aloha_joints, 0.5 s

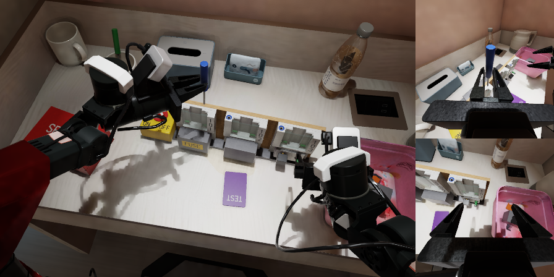R joints 33 95 -61 9 -26 13, 355 -181 155, 82 0 -57, 9 -99 12, 98. L joints -23 107 -66 -31 -30 2, 423 85 241, 66 -74 -14, -75 -66 -3, 13. Camera 46 -7 692, 49 10 -86, 21 -98 0
[-0.408, 1.870, -1.150, -0.541, -0.526, 0.034, 0.13, 0.575, 1.655, -1.071, 0.151, -0.450, 0.220, 0.97]

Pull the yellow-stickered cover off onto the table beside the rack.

[-0.247, 1.842, -1.030, -0.601, -0.659, 0.067, 0.00, 0.942, 2.026, -1.121, 0.103, -1.174, 0.417, 0.98]
